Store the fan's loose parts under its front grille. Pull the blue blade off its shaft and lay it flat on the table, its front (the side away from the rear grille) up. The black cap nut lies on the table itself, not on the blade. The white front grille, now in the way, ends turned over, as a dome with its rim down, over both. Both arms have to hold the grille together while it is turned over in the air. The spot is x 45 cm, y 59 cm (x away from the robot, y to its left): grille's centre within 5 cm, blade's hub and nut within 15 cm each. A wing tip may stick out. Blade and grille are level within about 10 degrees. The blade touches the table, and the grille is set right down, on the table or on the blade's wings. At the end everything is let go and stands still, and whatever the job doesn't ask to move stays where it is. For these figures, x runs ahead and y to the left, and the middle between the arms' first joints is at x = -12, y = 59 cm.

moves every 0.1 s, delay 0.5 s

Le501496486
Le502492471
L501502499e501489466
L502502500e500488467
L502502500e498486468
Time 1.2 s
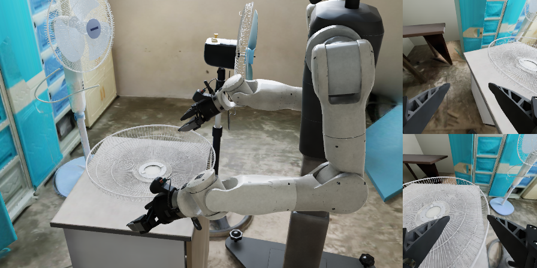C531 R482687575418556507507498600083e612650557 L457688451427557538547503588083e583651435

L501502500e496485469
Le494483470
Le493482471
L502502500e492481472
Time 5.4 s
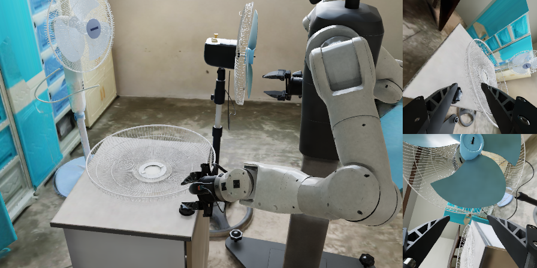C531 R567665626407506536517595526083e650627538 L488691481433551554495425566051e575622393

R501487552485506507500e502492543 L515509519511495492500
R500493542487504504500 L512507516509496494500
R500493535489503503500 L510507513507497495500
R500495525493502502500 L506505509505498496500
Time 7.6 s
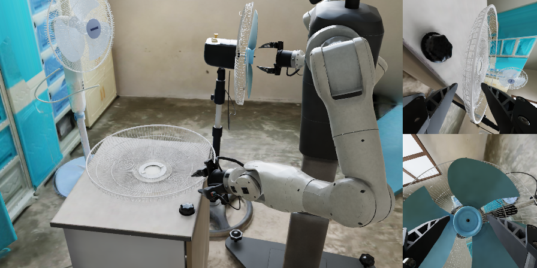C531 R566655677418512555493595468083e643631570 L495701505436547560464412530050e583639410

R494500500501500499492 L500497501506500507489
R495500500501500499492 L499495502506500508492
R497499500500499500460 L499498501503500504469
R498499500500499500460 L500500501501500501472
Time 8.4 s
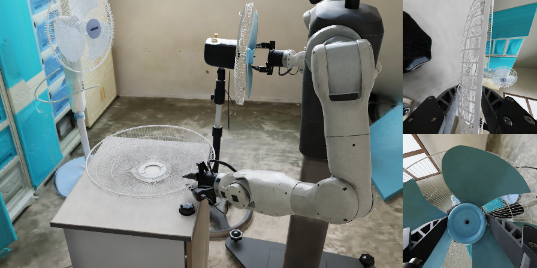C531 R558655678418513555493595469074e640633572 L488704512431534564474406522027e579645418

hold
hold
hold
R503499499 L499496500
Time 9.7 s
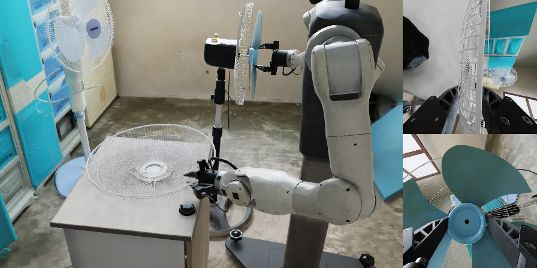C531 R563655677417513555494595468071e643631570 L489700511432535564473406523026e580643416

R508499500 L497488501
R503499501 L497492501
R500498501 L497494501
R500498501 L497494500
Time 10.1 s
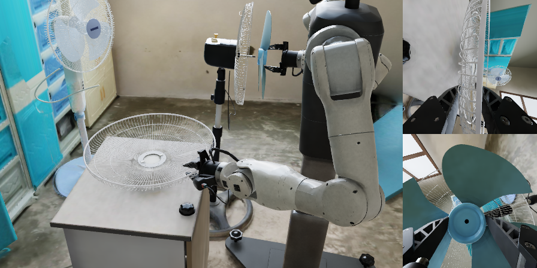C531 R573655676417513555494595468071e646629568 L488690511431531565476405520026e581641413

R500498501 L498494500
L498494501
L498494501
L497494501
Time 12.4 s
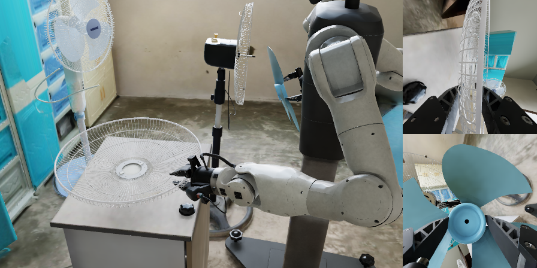C531 R590683639425552541537585462071e657619544 L479680483421531553473405516026e585630400

R483521447498481489490 L483492451500492501490
R469513457498479489490 L483492450500492502490
R453501471500477490490 L484493453500493502490
R446496478501477491490 L485495456499493501490
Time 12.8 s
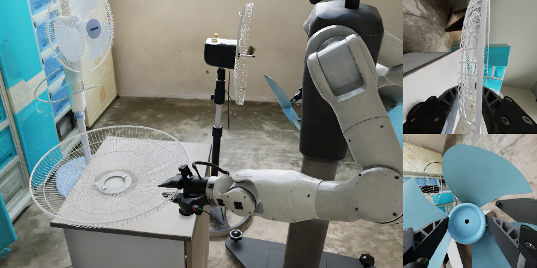C531 R597699614434570527561571466071e660612536 L472675463416531544472405512026e587624395

R435489483504477495490 L487495462499494501490
R430486484505477497490 L488495467500495501490
R428484486506479499490e480528547 L490496475500496501490
R429483487507481500490e473529547 L492495479500497501490
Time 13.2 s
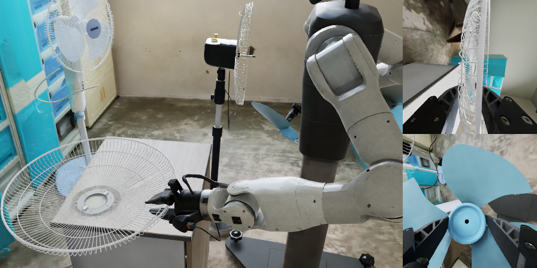C531 R589708595443582507581557485071e660612536 L465672443411530535471405509026e588619392

R432483485509482500490 L493495487
R431481484510482500490 L495496490499498501490
R431480481512482501490 L497496495
R429480480514483503490 L497495498
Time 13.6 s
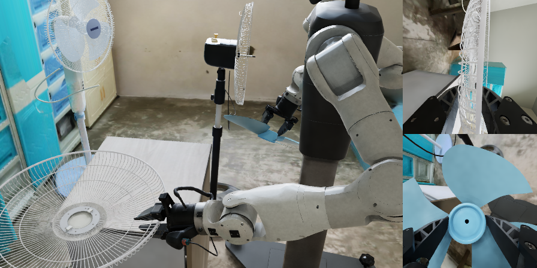C531 R564704589451587494586549515071e655621551 L461672429409530528470405507026e588618391

R432482475515484503490 L498495500
R434484473516484504490 L498496500
R435487469515485504490 L498496499
R436490467515486504490 L498496499
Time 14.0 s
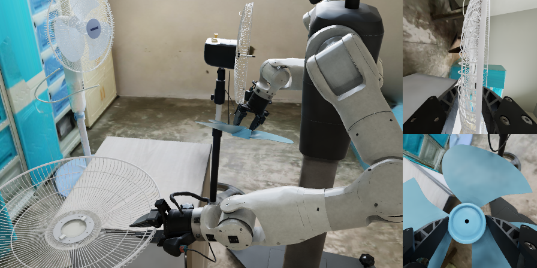C531 R537698583455589494579542544071e641633569 L459672424408531525470405506026e588618391

R438493463514487504490 L498496499
R440496461513489503490 L498496499
R441500459511490501490 L498496499
R442503458509490499490 L498496499
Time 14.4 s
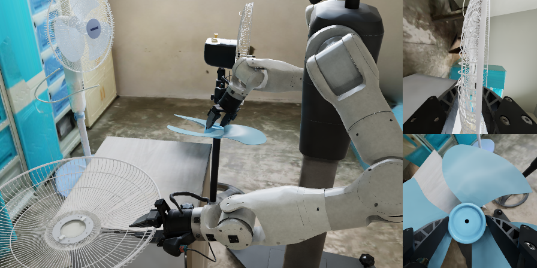C531 R510691575452588504565532569071e618643576 L459672424408531525470405506026e588618391

R444507458508491497490 L499497500
R445510458507492495490 L499498500
R451512462505492494490
R457513467504493494490
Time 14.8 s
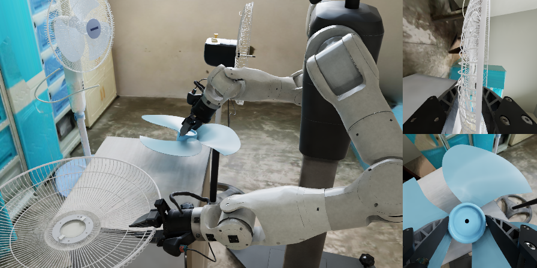C531 R485690560447584512550519584071e592648573 L459672424408531525470405506026e588618391

R465516474504495495490
R470517476504495495490
R480518486503497496490
R487516493503499498490
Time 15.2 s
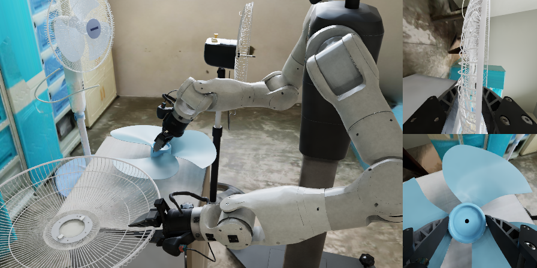C531 R462694543451586514539508592071e567644562 L459671423408530525470405506026e588618391

R495515499
R499512499
R499508501
R499506500
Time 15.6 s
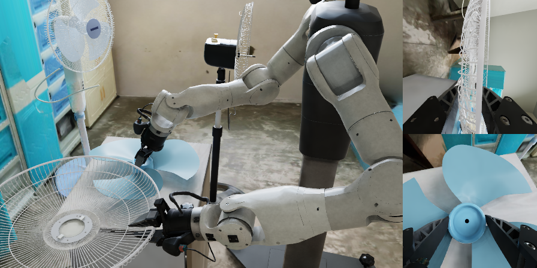C531 R448701532456589513532502595071e549634552 L459671423408530525471405506026e588618391

R499502500501500501514
R501502500500500500512
R502502500500500500510
hold
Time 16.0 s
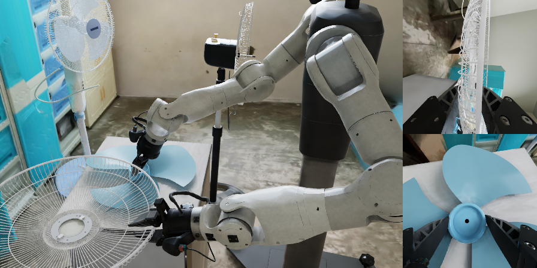C531 R446707531457589514532500595071e544629547 L459671423408530525471405506026e588618391

hold
hold
hold
hold
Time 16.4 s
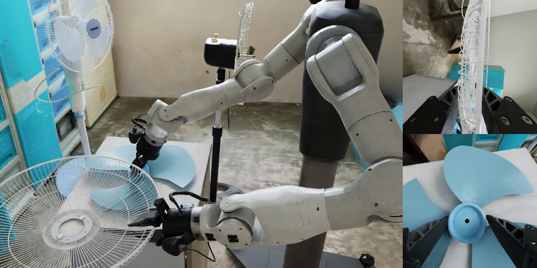C531 R446707531457589514532501595080e544629547 L459671423408530525471405506026e588618391

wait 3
R500491500
R500481500
R501466495500498501500
R504458491499496501500
R518472474499487500500
R531490462499480498500
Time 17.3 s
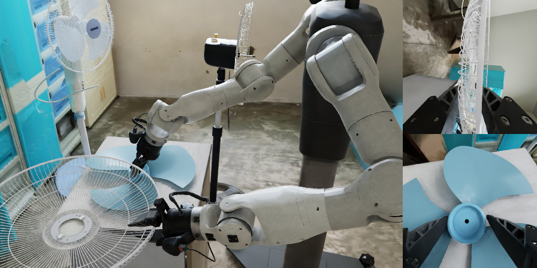C531 R446707531457589514532500595081e545630547 L459671423408530525471405506026e588618391

R540501456500478497496
R539499457500478498500e514510514
R540499456500477497494e509506516
R539499459501477498500
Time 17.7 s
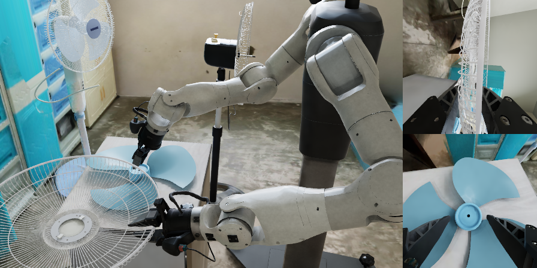C531 R449695528457590513526499597081e548633550 L459671423408530525471405506026e588618391

R539499456500477498495
R539500457500477497500e488489518
R530498467501481499500
R523497474501485500500
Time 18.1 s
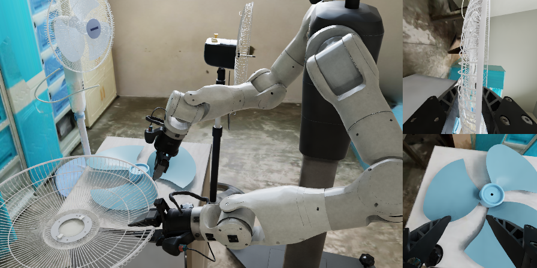C531 R466695510460592499494499600077e555639553 L458671423408530525471405506026e588618391

R517498481500489499500e487489506
R510497487501492500500e486488506
R502497496501497501500
R499497498
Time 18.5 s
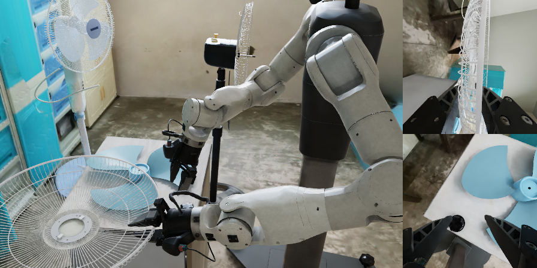C531 R482696492467594487463500593072e555638558 L458671423408530525471405506026e588618391

R498498499
R498498500
R498498500
R498498500
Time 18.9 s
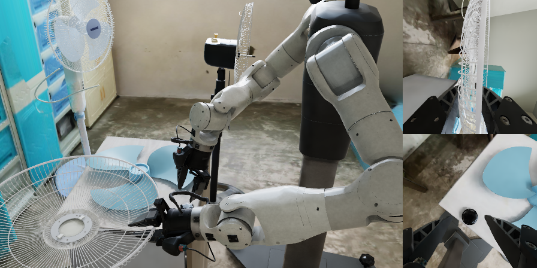C531 R489696485471594483450500587072e551635560 L458671423408530525471405506026e588618391

R498498500
R498498500
R498498500
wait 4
R500509502
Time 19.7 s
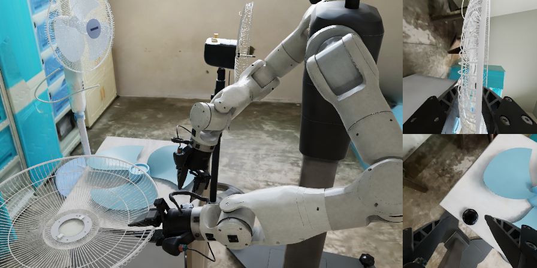C531 R489696485471594483450500587072e550634560 L458671423408530525471405506026e588618391

R500518503
R501526505
R501529503e490491503
R501526503e488488502
R498522506
R499516503501500500489
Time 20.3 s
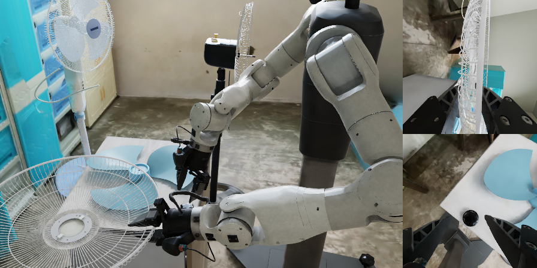C531 R489697485470594482450500586072e550634561 L458671423408530525471405506026e588618391

R501511501501500500489
R501505500501500500460e494494500
R502503500500500499460e494494501
R499500501501500500460
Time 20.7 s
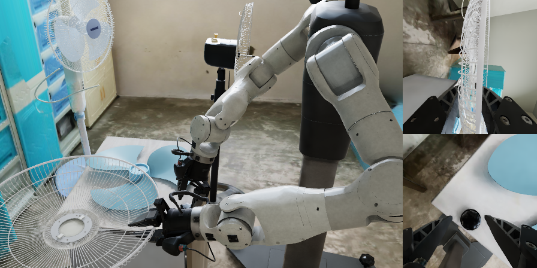C531 R489707485470594482450501587072e548632561 L458671423408530525471405506026e588618391

R500501501501500500460
R500501501500500500460
R500501501500500500460
hold
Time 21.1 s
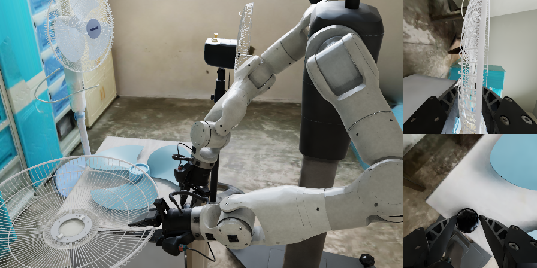C531 R489711485471594483450500587047e547631561 L458671423408530525471405506026e588618391

hold
hold
hold
R500490500
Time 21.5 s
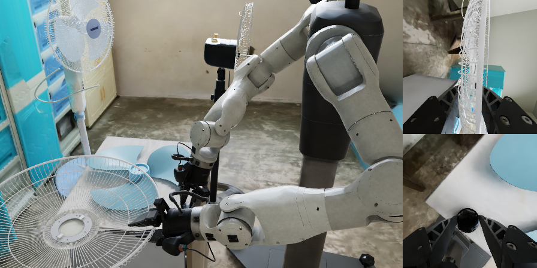C531 R489711486471594483450500587046e546630561 L458671423408530525471405506026e588618391

R500479500
R497464501
R496456504e488482515
R484471519e486476521
R472490535
R470501544
R471502542
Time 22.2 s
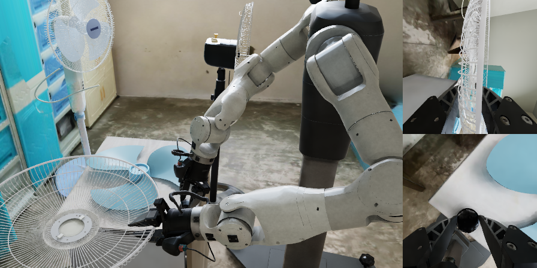C531 R489705486471594484450500587046e546629563 L458671423408530525471405506026e588618391

R476502536e491476516
R480502532e490476513
R485500523
R489501516
